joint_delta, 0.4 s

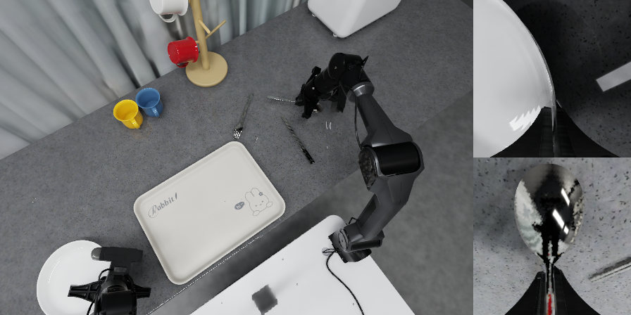R joints -22 110 -95 18 69 111, 417 -426 46, 28 12 -95, -65 76 -9, 4. L joints -21 75 -51 28 58 7, 266 297 60, 33 37 -87, -55 -67 -50, 4. Camera 151 -4 756, 29 -19 -94, -56 -83 -1

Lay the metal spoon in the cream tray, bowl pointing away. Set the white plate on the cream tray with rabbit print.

R683398562425517214496 L365502449477505610496
